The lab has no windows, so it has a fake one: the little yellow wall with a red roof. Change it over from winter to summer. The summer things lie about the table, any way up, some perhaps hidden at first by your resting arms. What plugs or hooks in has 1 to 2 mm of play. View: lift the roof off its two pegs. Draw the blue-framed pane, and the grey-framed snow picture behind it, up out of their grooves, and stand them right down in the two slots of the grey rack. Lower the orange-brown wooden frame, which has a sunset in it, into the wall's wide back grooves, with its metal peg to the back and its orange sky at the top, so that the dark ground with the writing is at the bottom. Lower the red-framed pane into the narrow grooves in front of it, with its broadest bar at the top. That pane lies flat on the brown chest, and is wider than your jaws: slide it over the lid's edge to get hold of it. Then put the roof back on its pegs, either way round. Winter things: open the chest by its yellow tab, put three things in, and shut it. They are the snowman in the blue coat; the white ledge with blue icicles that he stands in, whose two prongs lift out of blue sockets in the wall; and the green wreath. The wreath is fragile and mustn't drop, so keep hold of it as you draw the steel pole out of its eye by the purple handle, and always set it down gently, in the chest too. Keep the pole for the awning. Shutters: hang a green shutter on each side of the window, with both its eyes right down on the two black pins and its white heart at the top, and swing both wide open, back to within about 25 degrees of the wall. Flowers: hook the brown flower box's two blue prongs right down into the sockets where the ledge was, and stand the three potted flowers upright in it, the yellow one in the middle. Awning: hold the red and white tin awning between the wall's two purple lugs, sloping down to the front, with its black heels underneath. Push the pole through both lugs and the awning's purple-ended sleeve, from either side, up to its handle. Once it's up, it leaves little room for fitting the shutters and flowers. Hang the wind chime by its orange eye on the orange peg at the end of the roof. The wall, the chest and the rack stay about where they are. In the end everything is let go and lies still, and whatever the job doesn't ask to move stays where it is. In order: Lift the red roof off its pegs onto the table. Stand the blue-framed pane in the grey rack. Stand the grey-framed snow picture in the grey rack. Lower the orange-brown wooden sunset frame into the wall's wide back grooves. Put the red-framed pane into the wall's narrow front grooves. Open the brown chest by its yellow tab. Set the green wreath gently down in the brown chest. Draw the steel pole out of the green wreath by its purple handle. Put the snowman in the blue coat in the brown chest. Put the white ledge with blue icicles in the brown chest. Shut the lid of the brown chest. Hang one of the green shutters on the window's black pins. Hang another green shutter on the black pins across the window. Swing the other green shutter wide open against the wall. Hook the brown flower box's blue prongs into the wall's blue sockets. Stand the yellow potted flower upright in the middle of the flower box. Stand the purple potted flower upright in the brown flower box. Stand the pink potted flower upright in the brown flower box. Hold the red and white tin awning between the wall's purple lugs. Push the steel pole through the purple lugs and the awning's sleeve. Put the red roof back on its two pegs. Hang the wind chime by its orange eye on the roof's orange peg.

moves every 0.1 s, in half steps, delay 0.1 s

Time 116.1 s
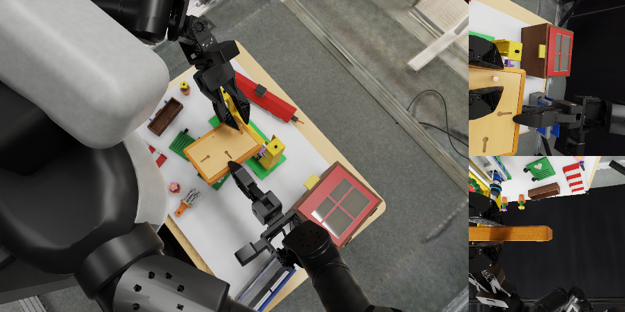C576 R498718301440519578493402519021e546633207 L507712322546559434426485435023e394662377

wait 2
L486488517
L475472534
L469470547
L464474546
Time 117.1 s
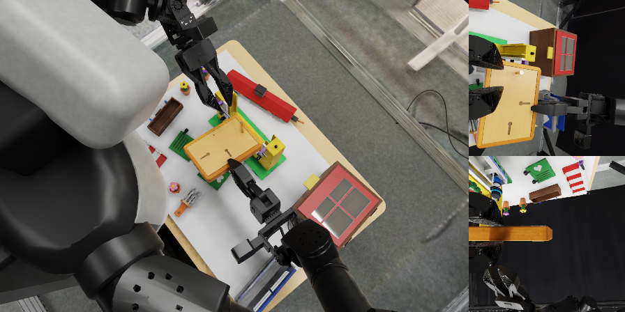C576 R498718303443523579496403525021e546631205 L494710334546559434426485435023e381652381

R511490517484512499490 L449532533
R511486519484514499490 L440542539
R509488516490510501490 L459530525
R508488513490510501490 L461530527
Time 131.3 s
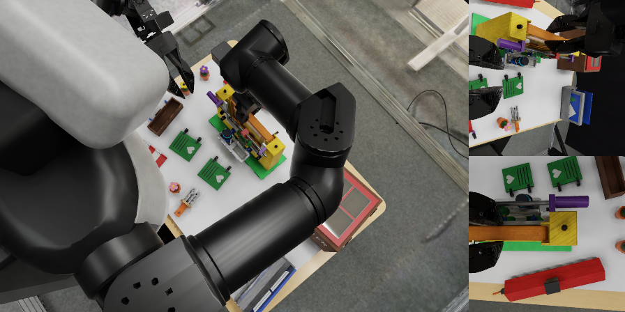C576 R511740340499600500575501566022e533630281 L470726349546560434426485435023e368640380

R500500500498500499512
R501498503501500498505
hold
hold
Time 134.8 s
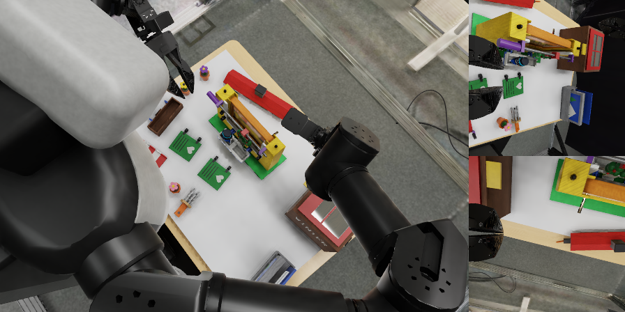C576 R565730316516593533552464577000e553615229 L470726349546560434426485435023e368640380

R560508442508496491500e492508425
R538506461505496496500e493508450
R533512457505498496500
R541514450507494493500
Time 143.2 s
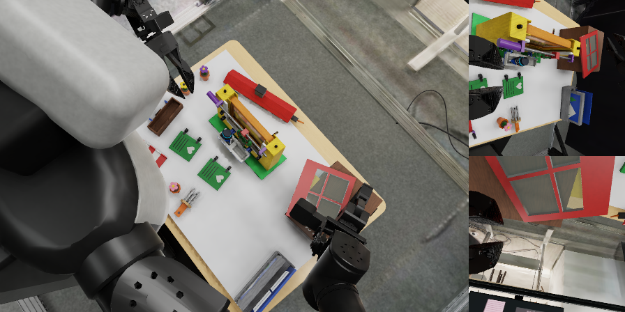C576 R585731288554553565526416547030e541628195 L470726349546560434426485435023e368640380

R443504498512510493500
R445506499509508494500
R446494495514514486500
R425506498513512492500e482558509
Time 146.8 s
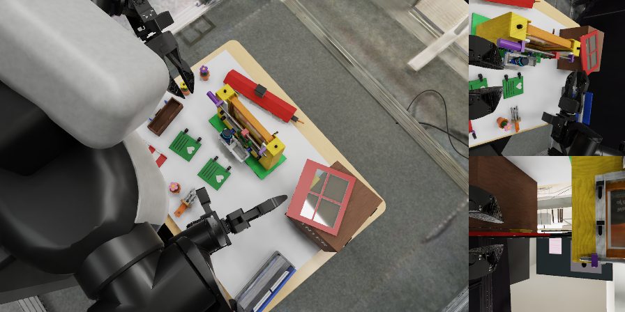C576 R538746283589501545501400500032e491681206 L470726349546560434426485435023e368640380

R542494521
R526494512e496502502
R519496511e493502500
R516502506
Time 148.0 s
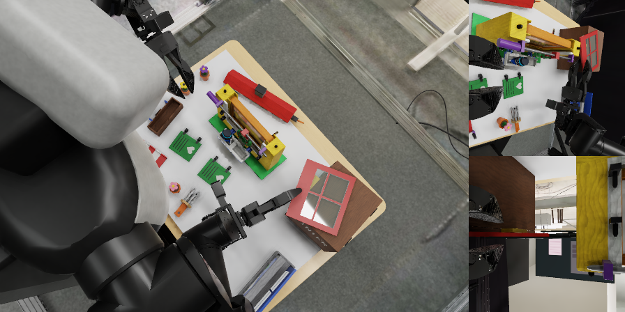C576 R549745289589500546500400500032e494681208 L470726349546560434426485435023e368640380

R503500499500500500483
R497500501500500500487
R500500500500500500495
hold
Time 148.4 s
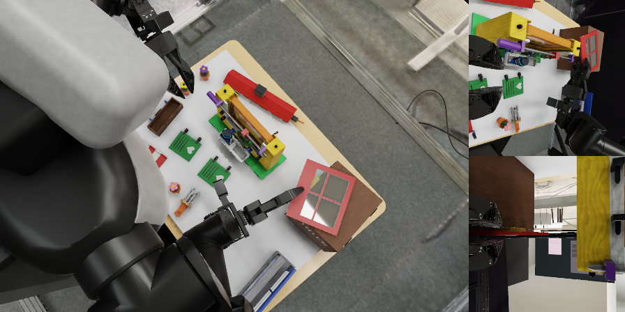C576 R549745289589500545500400500016e493681208 L470726349546560434426485435023e368640380

hold
hold
hold
R499500502500500500485
R500500500500500500485
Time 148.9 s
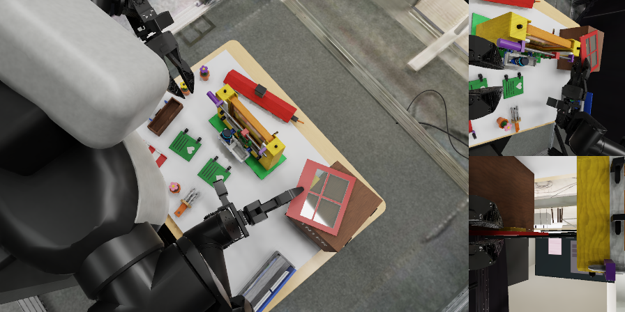C576 R549745289589500545500400500009e493681208 L470726349546560434426485435023e368640380

R500500500500500500492
R499498502500500500495
R499498502500500500495
R500498500500500500495
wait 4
R500482500503500509495
R503464499508500520495
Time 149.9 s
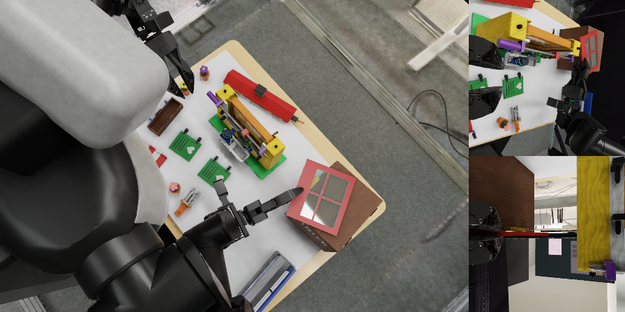C576 R549744289589503545503400500006e495680205 L470726349546560434426485435023e368640380

R507452497513500528495
R509446497515500532495
R511444498517500533495
R513444499518500531495
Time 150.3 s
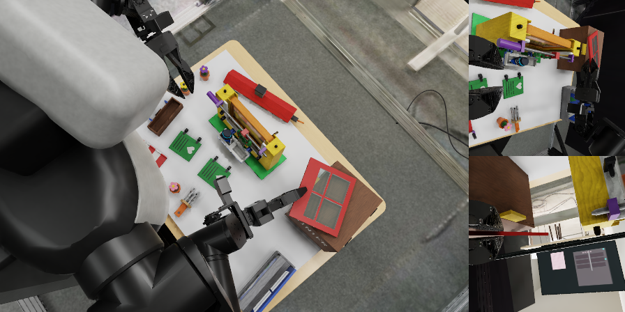C576 R550736288586520546527404491006e501672194 L470726349546560434426485435023e368640380

R518446498518500531495
R523448494517500533495
R526446493517502533495
R529444493516502530495e524440453
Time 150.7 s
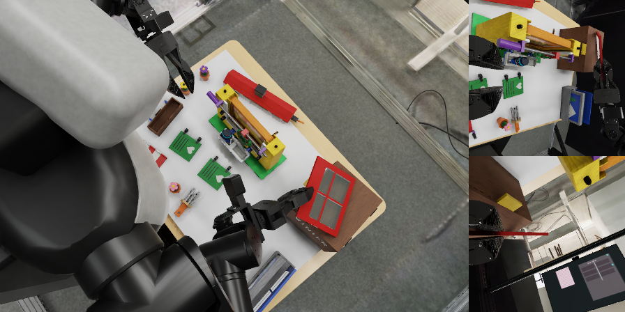C576 R553727286579537549551416481006e508661184 L470726349546560434426485435023e368640380

R527448496516500527495
R526456493513500523495
R518462498509498516495
R511466502503496509495
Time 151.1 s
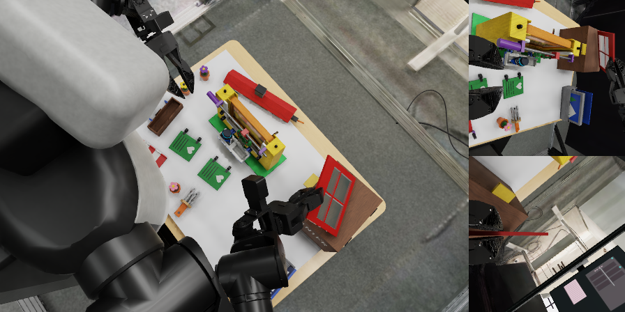C576 R557720285571547553566429474006e513650178 L470726349546560434426485435023e368640380

R488472521501488510495
R474472535499484512495
R465470549498482513495
R466460559500480514495
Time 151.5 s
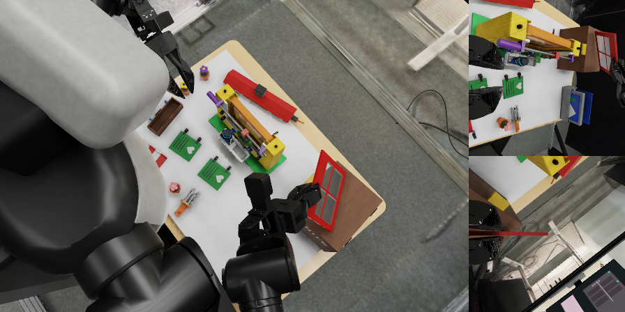C576 R551717290559556558575436484006e517645177 L470726349546560434426485435023e368640380

R470462552502482511495
R473462552501482510495
R464466553498480513495
R468462555502482511495
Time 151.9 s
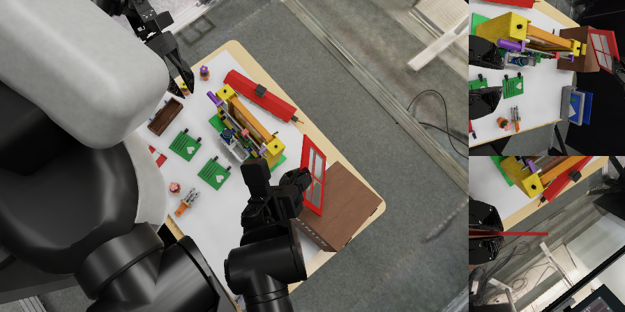C576 R542712299543564564584446497006e521645180 L470726349546560434426485435023e368640380

R468464555504482512495
R462466557502478516495
R467464553501480513495
R469462554502482511495e516526537
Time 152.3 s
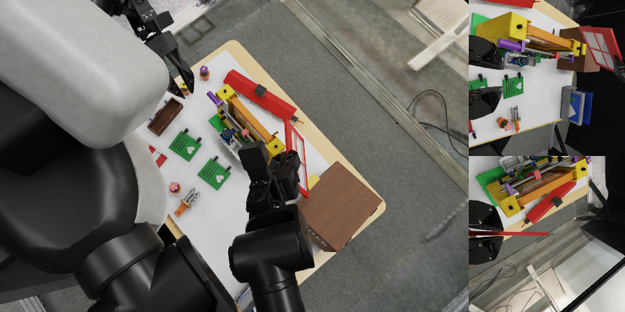C576 R534708308526569568589456510006e524648186 L470726349546560434426485435023e368640380

R461464558503480514495
R466464554502482511495
R469466554501482513495
R462466557502480516495
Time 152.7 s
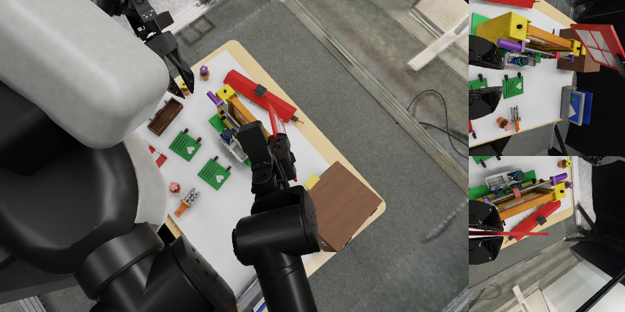C576 R525703317509572569591466523006e528652194 L470726349546560434426485435023e368640380

R466468552503482514495
R471470550502482511495
R471472548501482513495
R473474544502484511495
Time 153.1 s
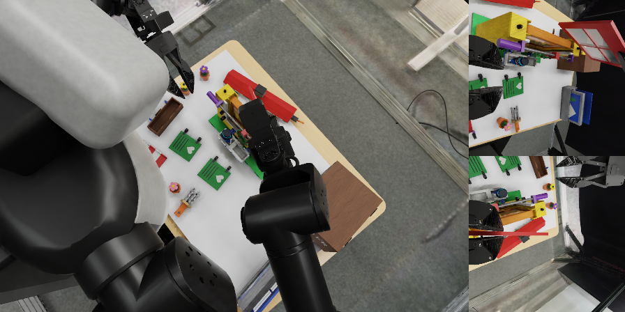C576 R516699326490572569590477536006e532654202 L470726349546560434426485435023e368640380

R485480533503490507495
R487484527502488508495
R483486525501484510495
R489486524501486510495
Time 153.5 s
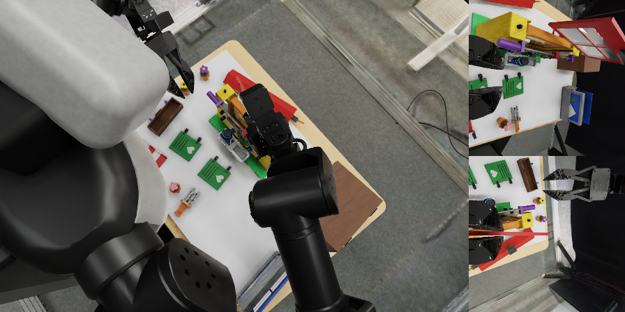C576 R512697331478571567588484545006e535655208 L470726349546560434426485435023e368640380

R494488520502490508495
R496490517501492506495
R496496514502484511495
R494498516502476518495
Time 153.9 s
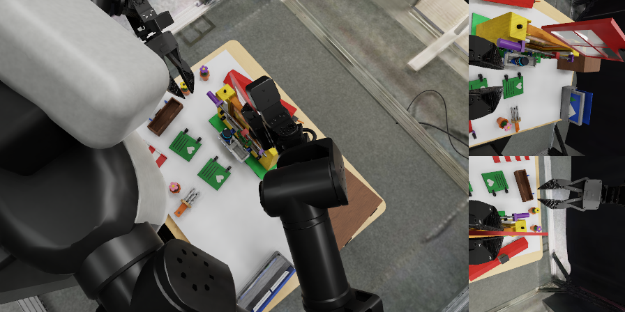C576 R508696334465568564583491554006e537654211 L470726349546560434426485435023e368640380

R507506507499486512495
R510504507499488509495
R499502504501482513495
R507500507502490508495
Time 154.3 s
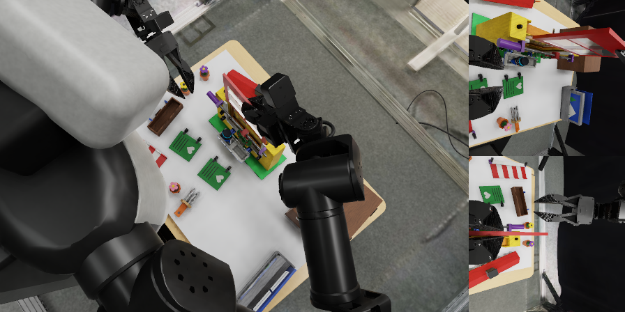C576 R508698334451565558576500565006e538653212 L470726349546560434426485435023e368640380

R506498506
R502492508
R500492507
R501492506
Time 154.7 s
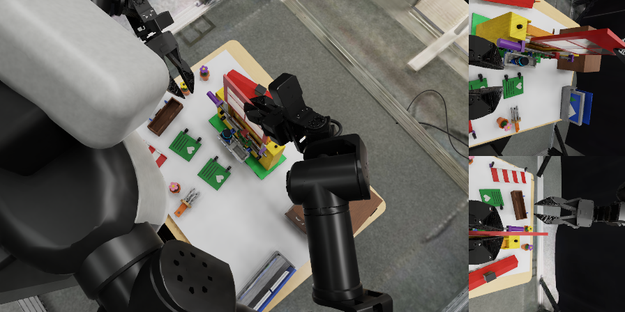C576 R509698334450565558576501565006e538653213 L470726349546560434426485435023e368640380

R501492506
R501492506
R501492506
R501492506
R499494504
R501496503
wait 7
R502506501
R502512501
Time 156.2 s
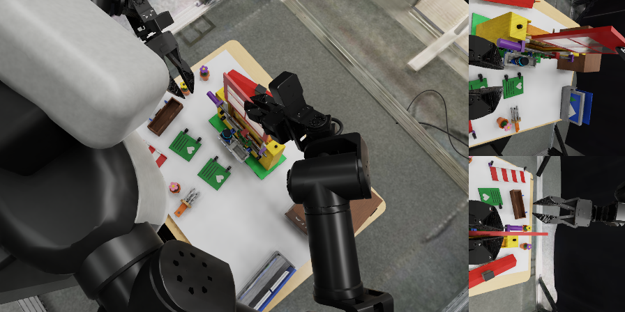C576 R510697335450564558576500565006e538653213 L470726349546560434426485435023e368640380

R501514498
R499516497
R499518497
R497518498
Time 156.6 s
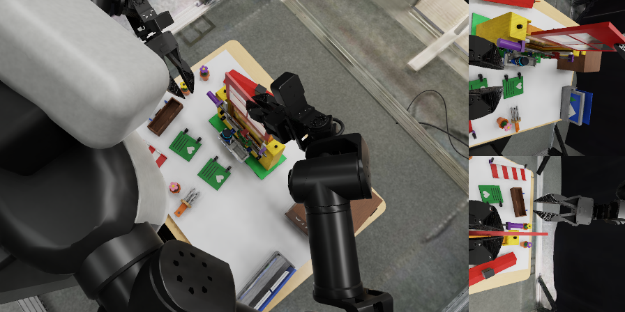C576 R511699335450564558576499565006e538653213 L470726349546560434426485435023e368640380

R495514497
R493512496
R496512495
R496512495
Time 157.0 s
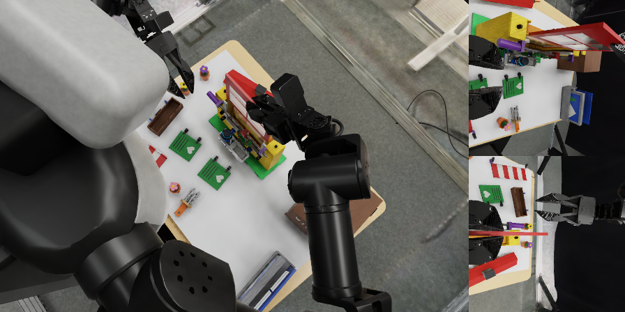C576 R510700335450564558576500565006e538653213 L470726349546560434426485435023e368640380

R498512496
R495512497
R495512497
R495512497
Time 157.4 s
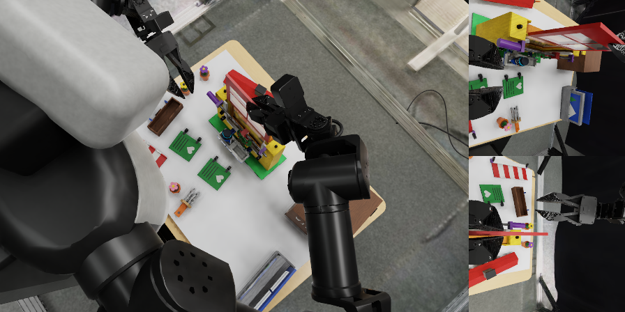C576 R510701335450564558576500565006e537654213 L470726349546560434426485435023e368640380

R498512496
R496516495
R495520497
R496520495
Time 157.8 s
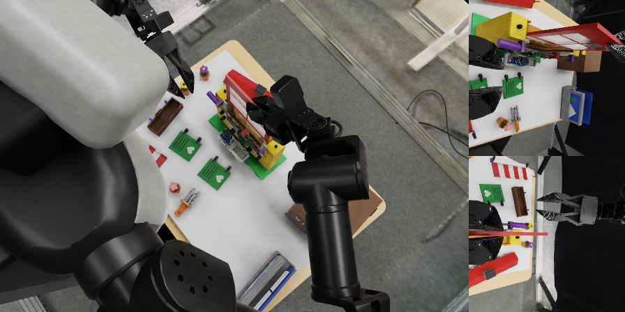C576 R511702336450563559575499566006e537654213 L470726349546560434426485435023e368640380

R497524493
R500500500500500500495
hold
hold
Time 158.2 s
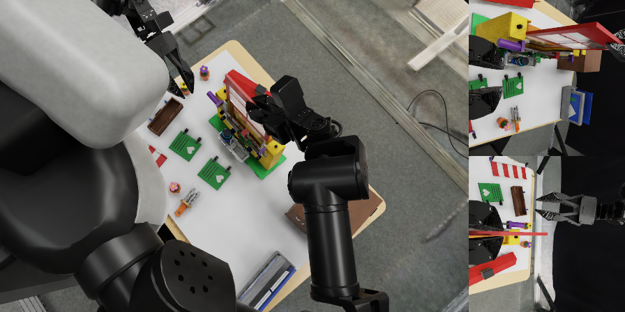C576 R510702336449563559575499566006e537654214 L470726349546560434426485435023e368640380

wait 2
R499500497
R498496496
R497496493
R498498492
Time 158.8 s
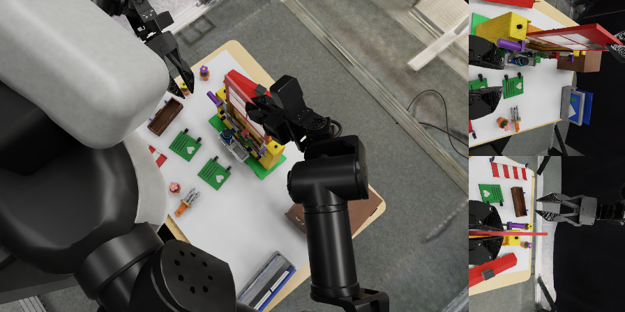C576 R510701335449563559575499566006e537654213 L470726349546560434426485435023e368640380

R499502494
R498502496
R497502498
R497502498
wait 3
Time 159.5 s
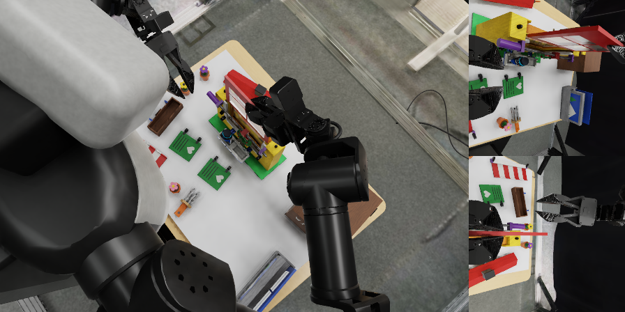C576 R510701335450563559575499566006e537654212 L470726349546560434426485435023e368640380

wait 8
R500502500
hold
R501504498
R501506498
R503506499
R503506499
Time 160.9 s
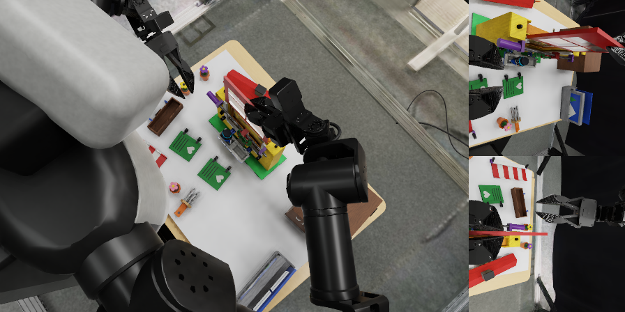C576 R510701335449563559575499566006e537654212 L470726349546560434426485435023e368640380

R501508498
R500508500
R500508500
R500506500
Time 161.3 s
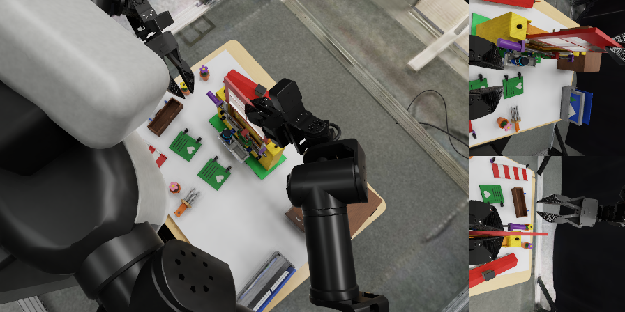C576 R510702335450563559575499566006e537654212 L470726349546560434426485435023e368640380

R500506500
R500508500
R500510500
R500512500
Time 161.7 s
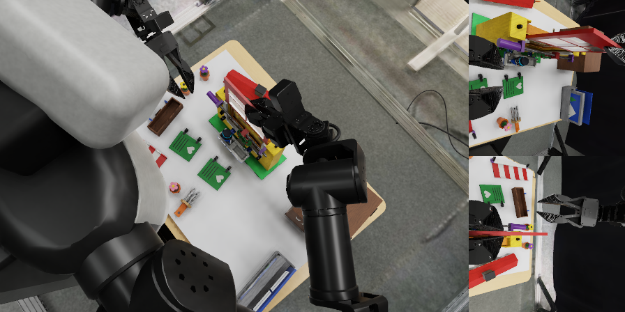C576 R510703334449563559575499566006e537654212 L470726349546560434426485435023e368640380

R500512500
R500514500
R499516502
R500518500
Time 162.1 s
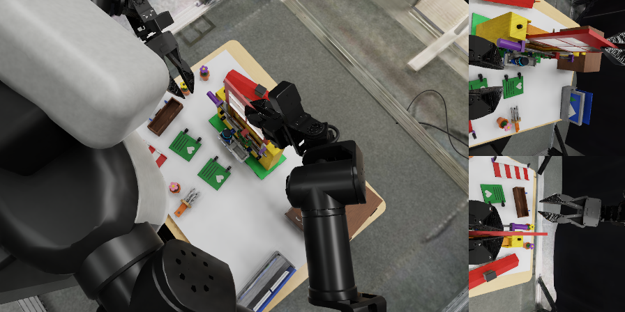C576 R510705334450563559575499566006e536655212 L470726349546560434426485435023e368640380

R500518500
R500516500
R500516500
R500518500
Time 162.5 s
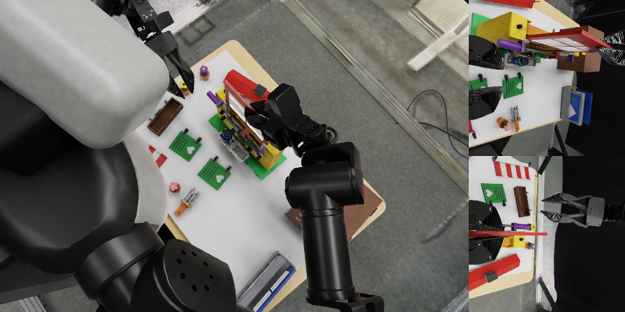C576 R510707334450563559575499566006e536655212 L470726349546560434426485435023e368640380

R500516500
R500516500
R500516500
R500516500
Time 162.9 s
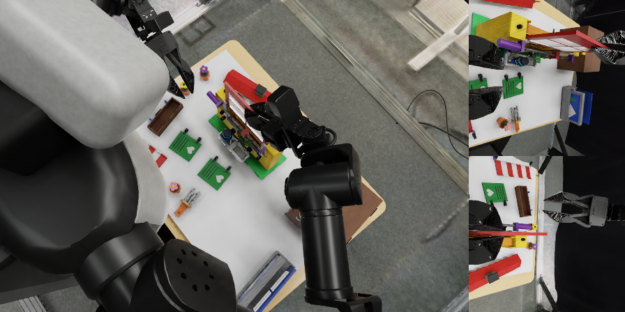C576 R510710334449563559575499566006e535656212 L470726349546560434426485435023e368640380

R500516500
R500518500
R500516500
R500516500
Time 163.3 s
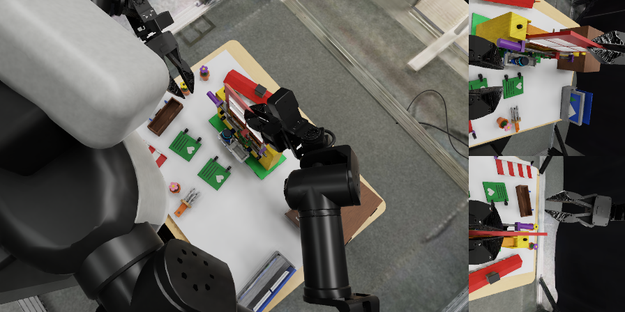C576 R510712334449563559575499566006e535657212 L470726349546560434426485435023e368640380

R500518500
R500516500
R500516500
R500518500
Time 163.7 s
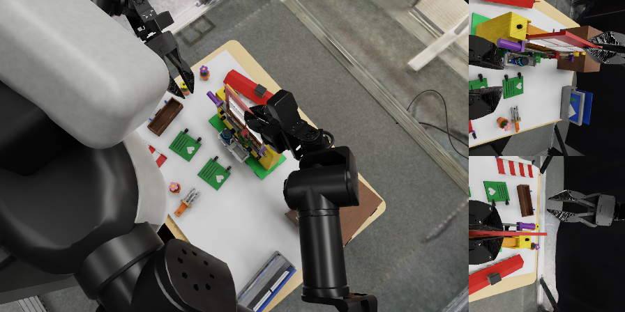C576 R510714335449563559575499566006e534658212 L470726349546560434426485435023e368640380

R500518500
R500518500
R500518500
R500516500
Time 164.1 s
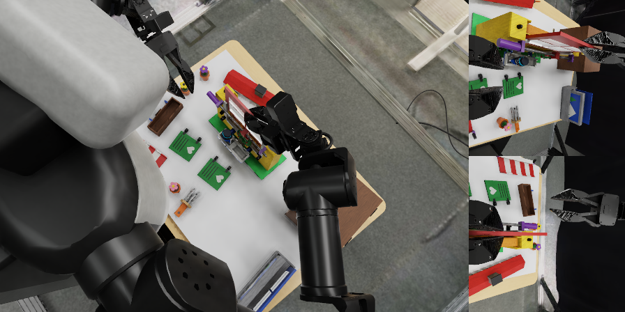C576 R510717335449563559575499566006e534658213 L470726349546560434426485435023e368640380

R500516500
R500518500
R500516500
R501516498
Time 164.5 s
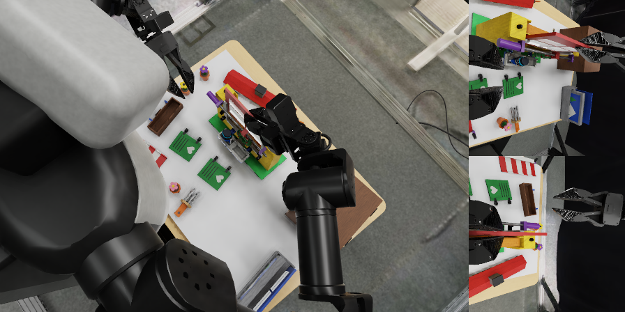C576 R510719335449563559575499566006e533659213 L470726349546560434426485435023e368640380

R500518500
R498518499
R498516499
R500518500
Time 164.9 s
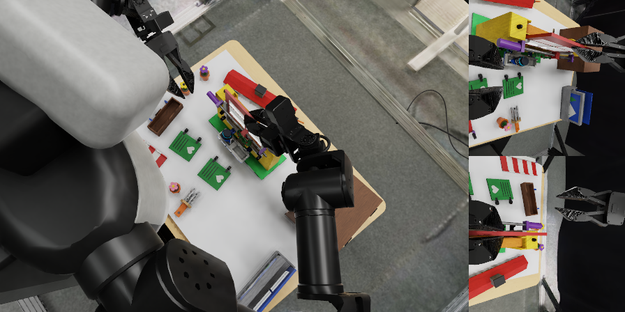C576 R510721335449563559575499566006e532660213 L470726349546560434426485435023e368640380

R500518500
R499516497
R498518499
R500518500e491512503
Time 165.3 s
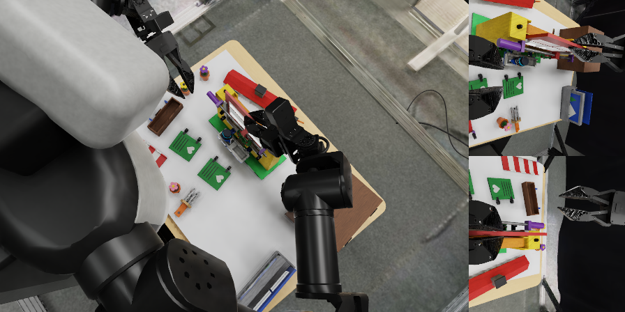C576 R510724335450563559575499566006e532661214 L470726349546560434426485435023e368640380

R498516499
R498516499
R500514500
R500516500
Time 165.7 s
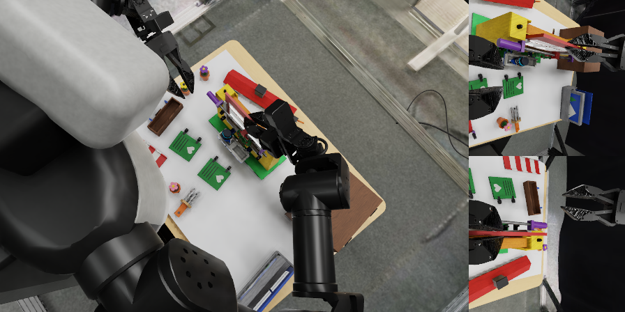C576 R510726335450563559575499566006e531662214 L470726349546560434426485435023e368640380

R498518499
R498516499
R498516499
R498518499
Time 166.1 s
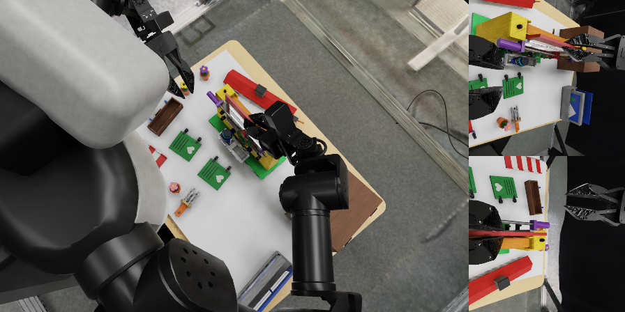C576 R510728335450563559575499566006e530663214 L470726349546560434426485435023e368640380

R499516497
R499518497
R498520499
R498518499
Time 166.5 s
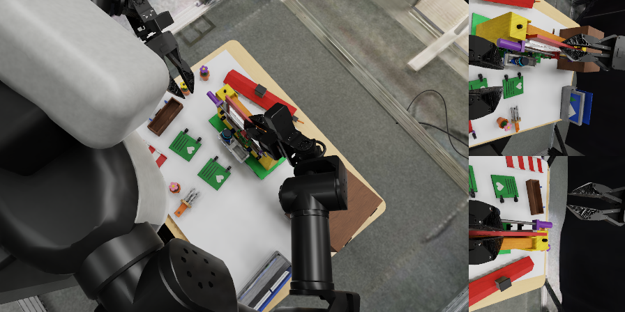C576 R510731335450563559575499566006e530663215 L470726349546560434426485435023e368640380

R498514499
R498514499
R498514499
R498514499
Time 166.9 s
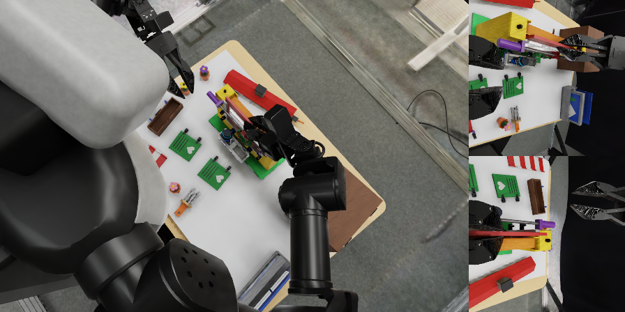C576 R510732335450563559575499566006e529664215 L470726349546560434426485435023e368640380

R498510499
R498506499
R498506499
R498506499
R498504499
hold
hold
R498504499
R498504499
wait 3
R498502499499500502514
R498502499499500502514
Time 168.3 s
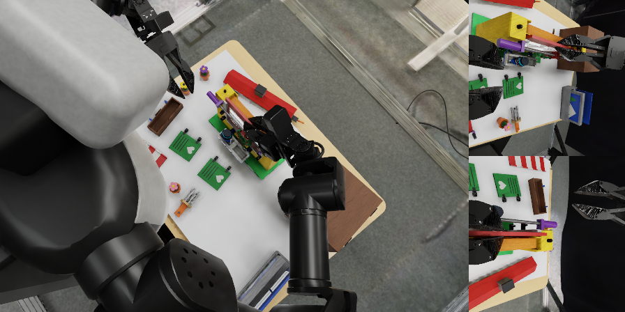C576 R510734335450563559575499566007e529664216 L470726349546560434426485435023e368640380

R500502500499500502511
R500500500499500502505
hold
hold
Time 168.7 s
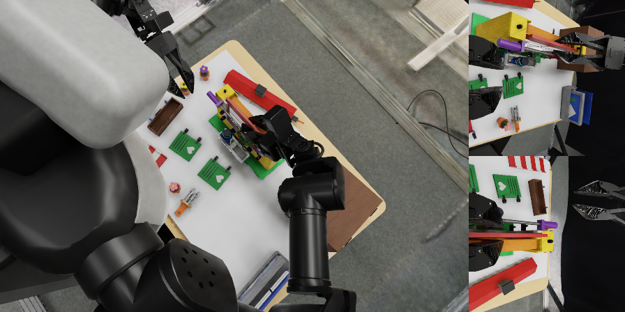C576 R509734335449563559575500566019e529664215 L470726349546560434426485435023e368640380

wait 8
R514484486
R529470471
R537468467503504492500
R531470468503504488500
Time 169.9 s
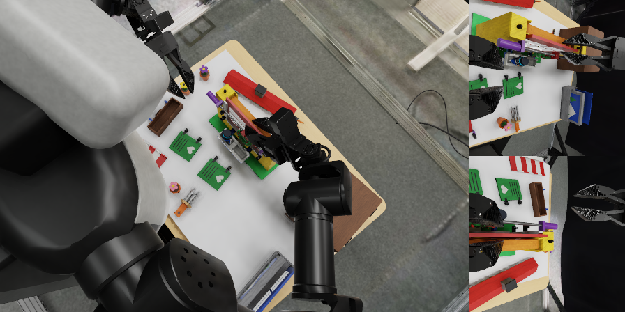C576 R514729331451564560576498565019e530661211 L470726349546560434426485435023e368640380

R519482467504508483500
R518490469506512477500
R512492465506512473500
R514492464507514468500
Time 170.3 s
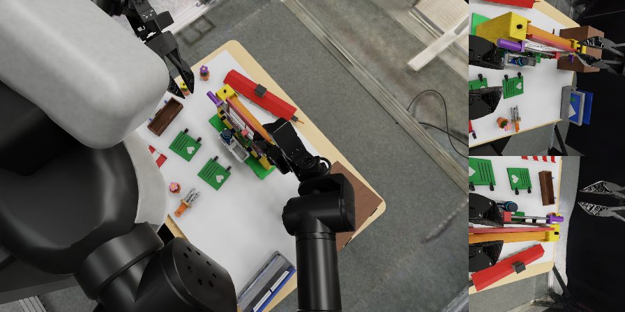C576 R520725325467568566579482558019e531655201 L470726349546560434426485435023e368640380

R512492460507514468500
R509490461508514469500
R512492460508514469500
R511494462506514470500
